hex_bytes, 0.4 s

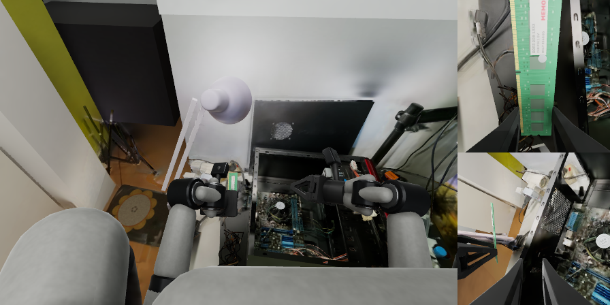R 187 525 368, -66 54 52, 73 64 26, 18. L 2 593 348, 36 85 38, 93 -30 -20, 29. Base. Camera 803, 0 72 69, 100 0 0

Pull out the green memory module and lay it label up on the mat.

7F78218017F48067FBC7F5385268DEB2961C797D58800800800
